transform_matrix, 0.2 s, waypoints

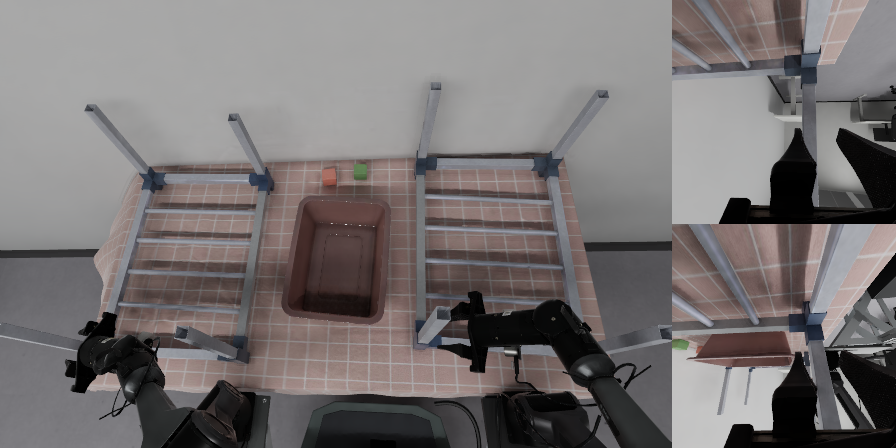R 140 -142 123, 7 69 -72, -99 11 1, 49. L 111 583 171, 16 85 -51, -98 18 0, 49. Camera 5 -2 941, 42 9 -90, 0 -100 -9
right matrix: -0.088 -0.994 0.070 0.140 -0.711 0.112 0.694 -0.142 -0.698 0.012 -0.716 0.123; gripper: 0.049
left matrix: -0.097 -0.983 0.156 0.111 -0.499 0.183 0.847 0.583 -0.861 0.004 -0.509 0.171; gripper: 0.049

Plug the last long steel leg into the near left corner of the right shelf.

right matrix: -0.060 -0.996 0.060 0.139 -0.714 0.085 0.694 -0.151 -0.697 -0.001 -0.717 0.131; gripper: 0.050
left matrix: -0.096 -0.983 0.156 0.112 -0.500 0.183 0.847 0.583 -0.861 0.003 -0.509 0.171; gripper: 0.050
